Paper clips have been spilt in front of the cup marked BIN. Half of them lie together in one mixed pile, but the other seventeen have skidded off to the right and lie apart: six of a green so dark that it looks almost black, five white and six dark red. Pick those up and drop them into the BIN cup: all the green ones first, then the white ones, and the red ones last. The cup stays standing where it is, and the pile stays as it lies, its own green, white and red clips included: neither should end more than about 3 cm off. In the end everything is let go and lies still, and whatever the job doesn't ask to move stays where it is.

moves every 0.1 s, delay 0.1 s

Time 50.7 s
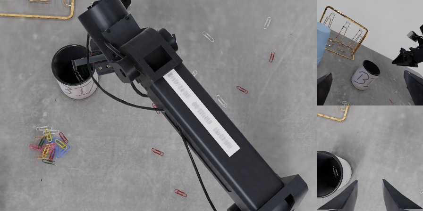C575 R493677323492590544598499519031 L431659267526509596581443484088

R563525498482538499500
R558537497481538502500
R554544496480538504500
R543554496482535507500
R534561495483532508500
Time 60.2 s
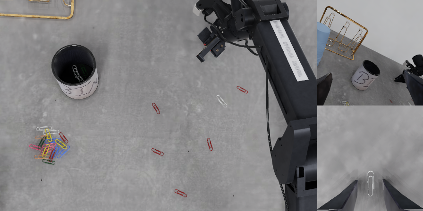C575 R538713347475593527569498573031 L431659267526509596581443484088

R500511495498500500491
R500511496497500499482
R502511497498500498485
R503511496497500498487
R504510496497501498491
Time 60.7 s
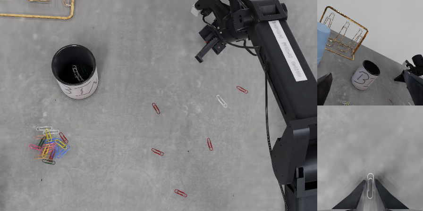C575 R536713347473592527568499573009 L431659267526509596581443484088

R504492496498501499493
R504474495498501499495
R491451492499501501495
R478434490501501503494
R460437482502501504494
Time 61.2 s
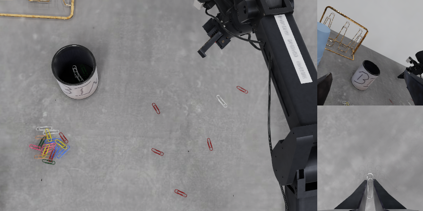C575 R536702346475593527569497573007 L431659267526509596581443484088

R450448476501502505494
R442461475501503505494
R439467475502503505494
R436476475503504505494
R434482475504504505494
